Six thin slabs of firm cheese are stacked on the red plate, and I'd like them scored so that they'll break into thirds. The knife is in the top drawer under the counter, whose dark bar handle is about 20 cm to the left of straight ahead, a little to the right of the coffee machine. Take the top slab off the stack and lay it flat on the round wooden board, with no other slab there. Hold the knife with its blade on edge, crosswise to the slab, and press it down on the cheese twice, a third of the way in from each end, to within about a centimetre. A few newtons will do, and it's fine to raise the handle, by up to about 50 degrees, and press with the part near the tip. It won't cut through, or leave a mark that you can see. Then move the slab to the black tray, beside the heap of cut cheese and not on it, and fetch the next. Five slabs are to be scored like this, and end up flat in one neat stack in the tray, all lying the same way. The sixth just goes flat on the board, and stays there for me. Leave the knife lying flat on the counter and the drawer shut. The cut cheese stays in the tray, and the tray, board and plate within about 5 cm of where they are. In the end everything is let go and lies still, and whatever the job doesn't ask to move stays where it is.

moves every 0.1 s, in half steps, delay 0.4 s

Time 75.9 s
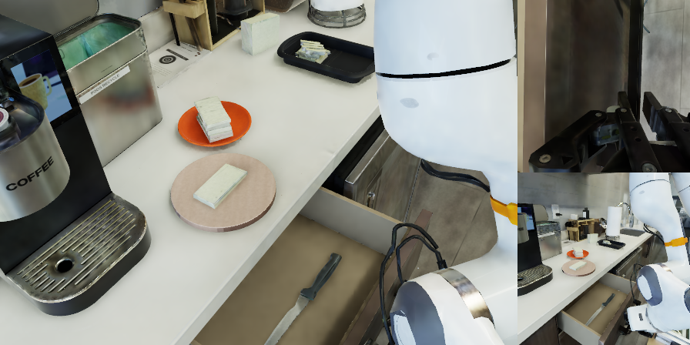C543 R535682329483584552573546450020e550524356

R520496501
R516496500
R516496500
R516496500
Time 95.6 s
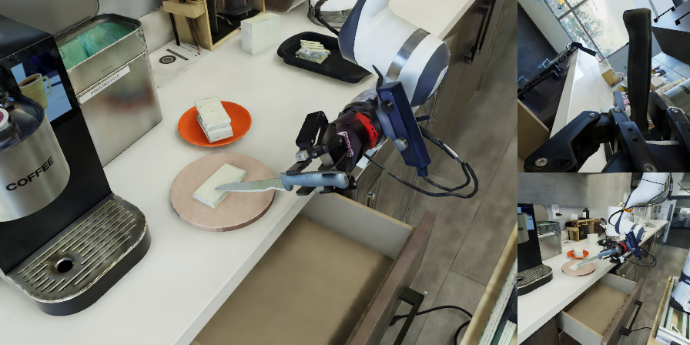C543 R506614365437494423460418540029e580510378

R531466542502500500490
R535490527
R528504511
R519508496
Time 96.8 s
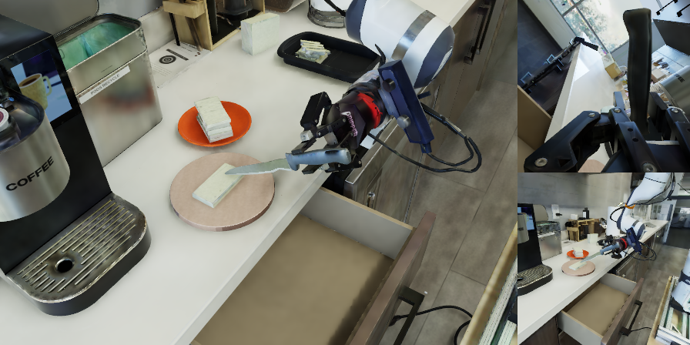C543 R509612374436497423456419539029e582509379

R500480500
R500484500
R500490500
R500494498
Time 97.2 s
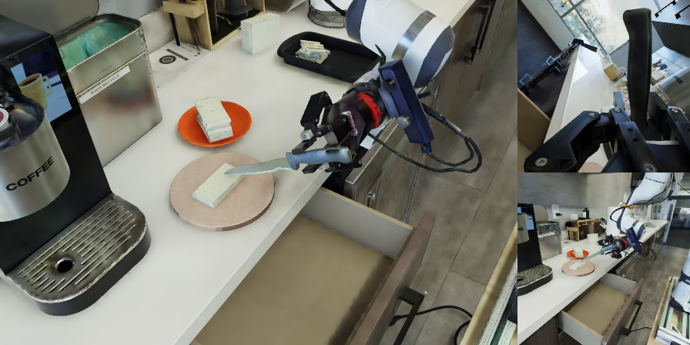C543 R509611374436496423457419540029e582509379

R500496498
R501498496
hold
hold
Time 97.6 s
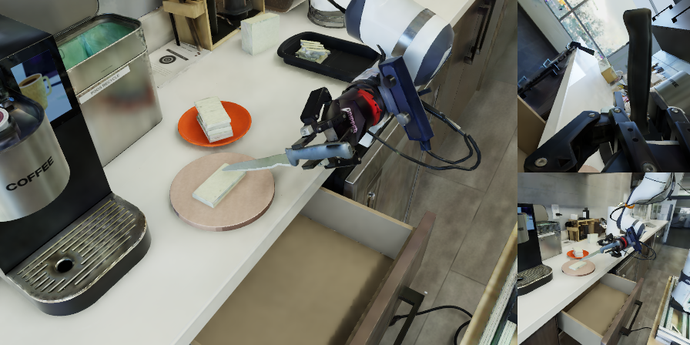C543 R509610374437495423458419540029e582509379

hold
hold
hold
hold
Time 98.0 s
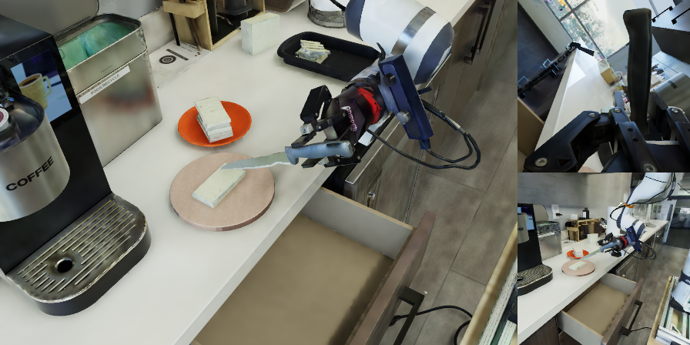C543 R509609374437495422458418540029e583509379

R500506500
R500512500
R500518500
R500522500
R500526500
R502530500
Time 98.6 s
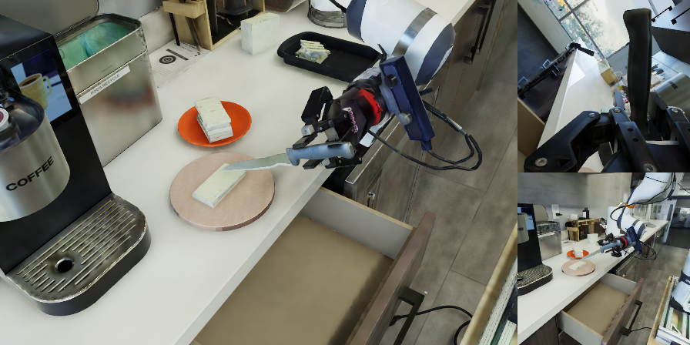C543 R509609374437494423458418540029e583509379

R502534500
R502536500
R502538499
R502538499
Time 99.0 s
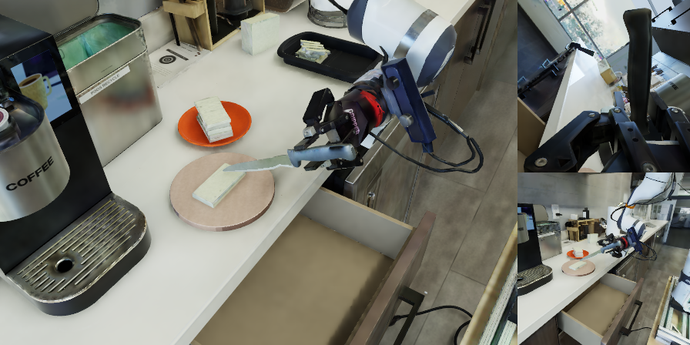C543 R509610373437494423459418540029e583509379

R502532500
R500526502
R499522504
R497520503
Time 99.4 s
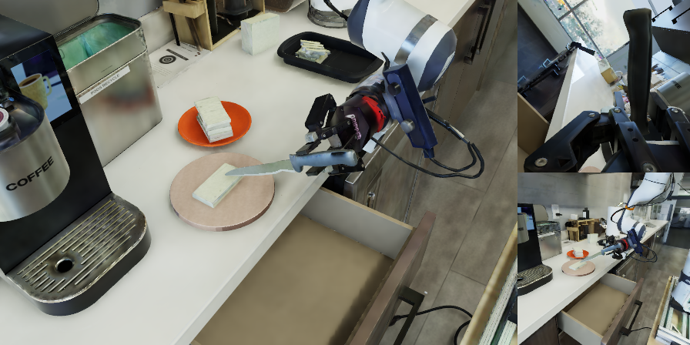C543 R510612373437494423459418540029e582510380

R497520503
R497520503
R497518505
R497516505
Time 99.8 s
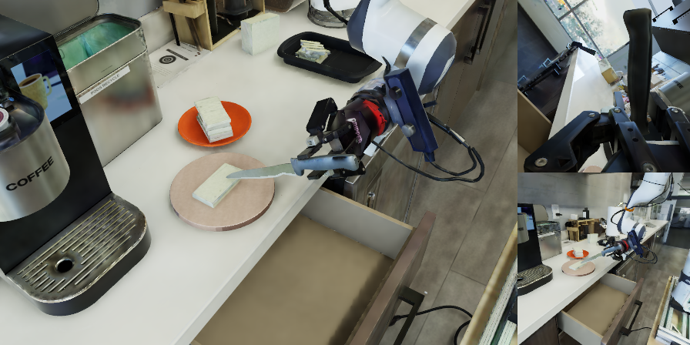C543 R510613372437494423459418540029e581511381

R497516505
R497514505
R497514505
R497512505
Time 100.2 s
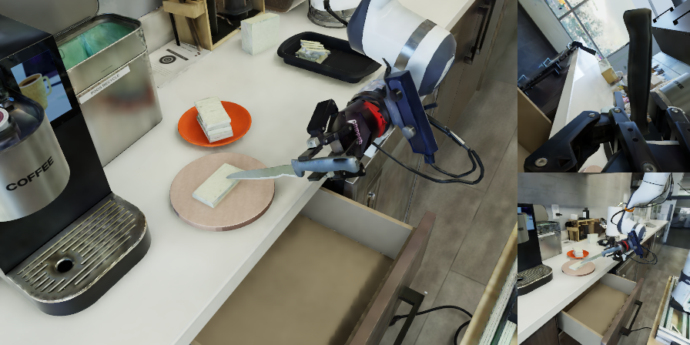C543 R511614372437494423460417539029e580511382

R497512505
R497512505
R497512505
R497512505
R497512503
R497512503
R497512503
R497512503
R497512503
R491488510
R484466515
R477434519
R472402524
R490370526509504490490
R509346525516506485490
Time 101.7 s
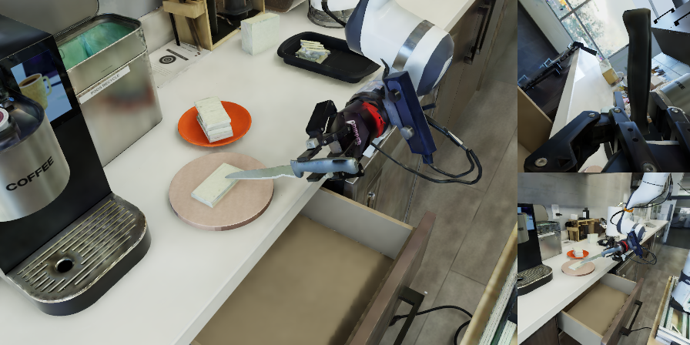C543 R510614372437494422460417539029e580511382

R517368541532508471490
R520394556545512457490
R517430568553514449490
R512452571554514447490
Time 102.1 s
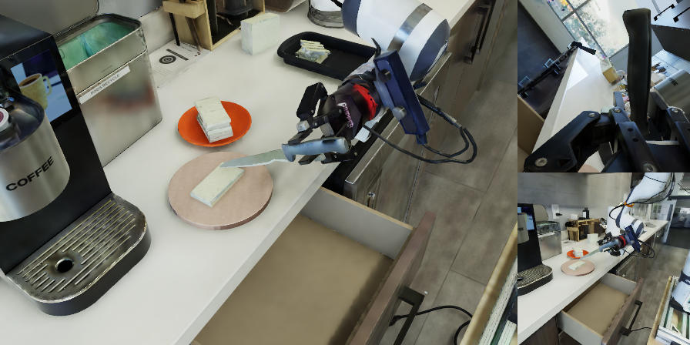C543 R507607377438497422455419539029e585508378

R503476573554514445490
R497496573554512445490
R492516576555512443490
R490528576553512443490
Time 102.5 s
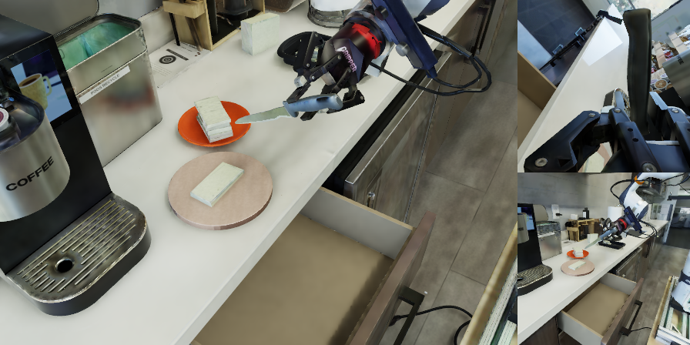C543 R508597388438529427439424523029e601500363

R490542578553512443490
R489554580552512445490
R490568586552512445490
R491580590553512443490
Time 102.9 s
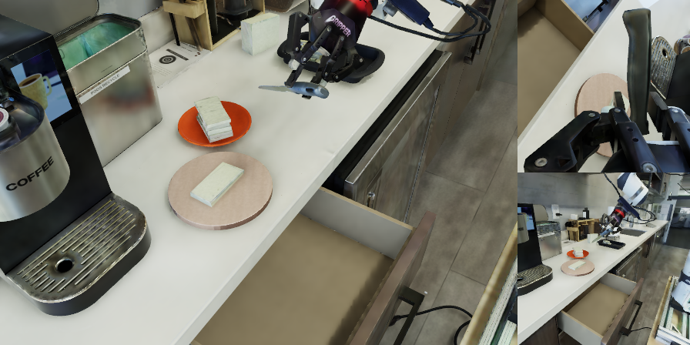C543 R508600401448566445419442507029e607498355

R495594598550512444490
R498606602550512444490
R499608582537510457490
R498606561525508471490
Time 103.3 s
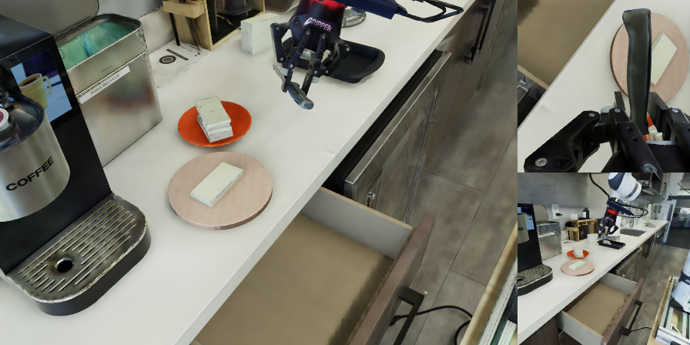C543 R508610414471591471405469499029e603499356

R496592534513506487490
R497576520508504494490
R498554508
R501536504
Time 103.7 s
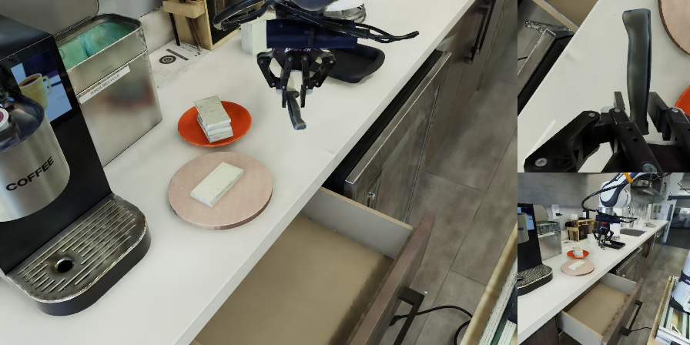C543 R509626428496600495400496499029e592502364

R501522502
R502512500
R502508500
R504508501
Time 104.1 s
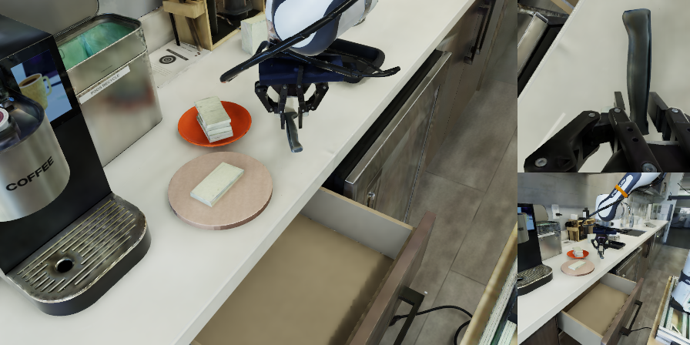C543 R508641431501600499400501500029e583506371

R504510501
R504510501
R504504499
R504498499
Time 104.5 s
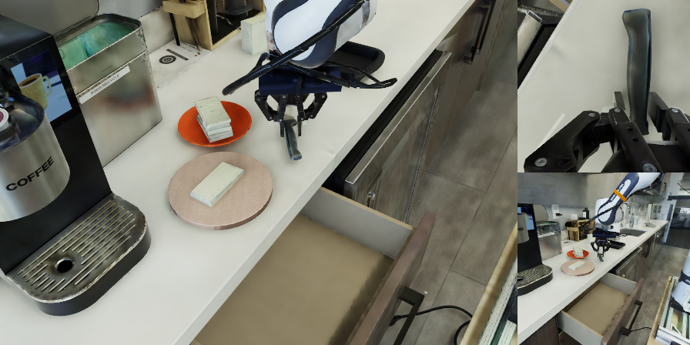C543 R508645431501600499400501500029e581507373

R506494499
R506494499
R506494499
R506494499
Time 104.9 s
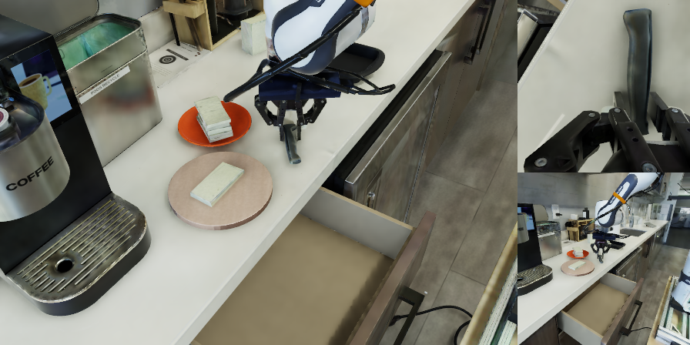C543 R508647431500600499400500500029e580508374

R506494499
R505494497
R505494497
R503494495
R503494495
R503494495
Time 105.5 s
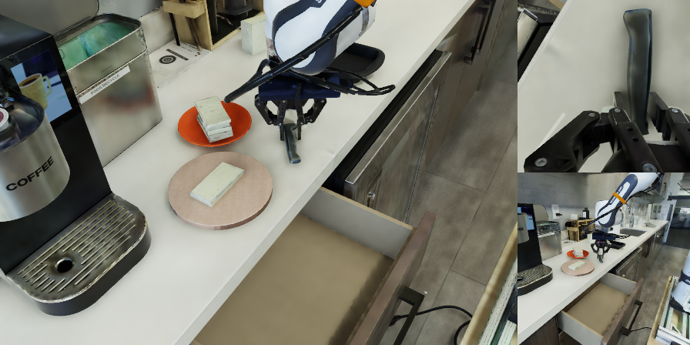C543 R508647432501600500400501500029e580508374

R503494495
R503494497
R500494498
R500496500
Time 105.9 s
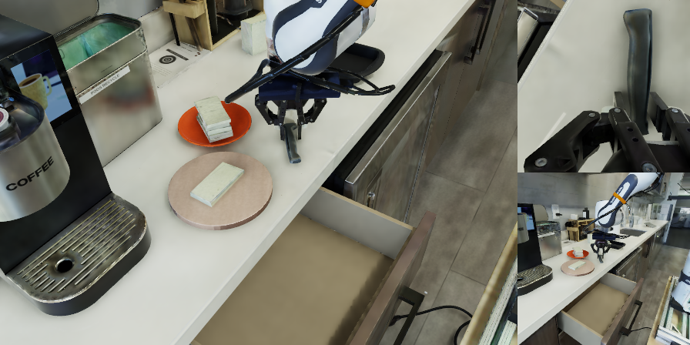C543 R508647432501600500400501501029e580508374

hold
hold
hold
R500500500500500500537
